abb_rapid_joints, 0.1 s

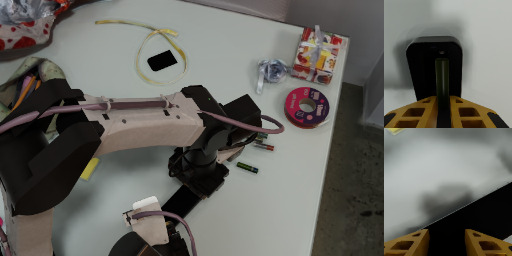R joints 74 60 7 4 26 25, 134 21 27, 59 44 -68, 62 -79 2, 31. L joints -41 108 71 -55 1 -16, 245 -35 38, -3 2 -100, -43 -90 0, 9. Camera -76 -125 841, 47 15 -87, 30 -96 0
T_ROB_R: MoveAbsJ [73.6,60.1,7.1,3.8,26.4,24.9], vmax, fine, tool0;
T_ROB_R: g_MoveTo 30.7;
T_ROB_L: MoveAbsJ [-41.1,107.9,71.4,-55.5,0.8,-16.0], vmax, fine, tool0;
T_ROB_L: g_MoveTo 9.1;

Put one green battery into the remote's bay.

T_ROB_R: MoveAbsJ [73.7,60.7,7.4,2.3,26.2,25.1], vmax, fine, tool0;
T_ROB_R: g_MoveTo 30.3;
T_ROB_L: MoveAbsJ [-41.3,108.3,71.5,-55.4,0.6,-16.1], vmax, fine, tool0;
T_ROB_L: g_MoveTo 0.0;
